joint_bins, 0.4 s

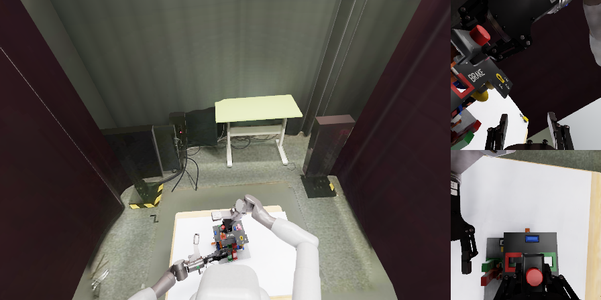R joints 68 25 -81 -73 19 28 62, 457 12 216, -7 48 -88, 99 14 0, 30. L joints -12 46 58 -92 -81 5 -39, 330 -5 208, 27 -96 0, -56 -16 81, 60. Camera -55 -9 1386, 71 -2 -71, -6 -100 -3

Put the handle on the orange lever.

133 125 119 129 137 129 121 0 128 128 128 128 128 128 128 216
